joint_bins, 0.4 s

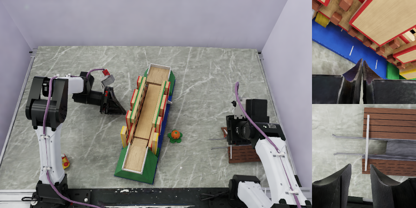R joints -5 52 37 -48 -6 -7, 198 -306 106, 48 7 -87, 8 -100 -3, 29. L joints -8 128 77 -44 81 56, 340 102 60, -11 -98 -15, -80 0 60, 0. Camera -189 9 974, 52 -4 -85, -2 -100 3

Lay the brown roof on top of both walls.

128 128 128 128 129 128 88 128 128 128 128 128 128 0
